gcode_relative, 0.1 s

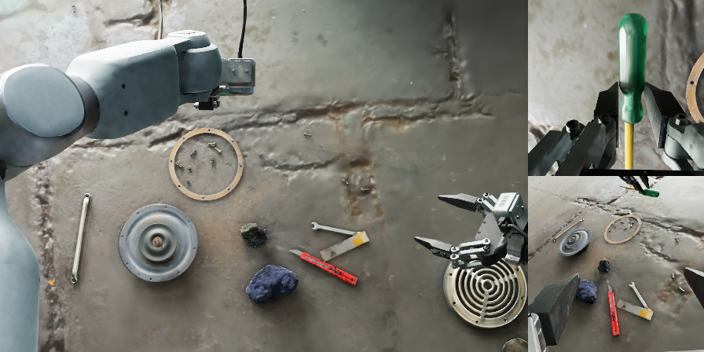R 357 -239 237, 29 84 -46, 83 -46 -33, 86. L 595 124 76, 25 -4 -97, -97 -8 -25, 21. Camera 136 -5 1332, 24 2 -97, 8 -100 0

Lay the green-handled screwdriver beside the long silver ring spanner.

T1 G91 G1 X0.0 Y0.0 Z0.0 A0.0 B0.0 C0.0 S86.9
T2 G91 G1 X-8.2 Y5.1 Z0.2 A-0.1 B-0.1 C-2.8 S0.0
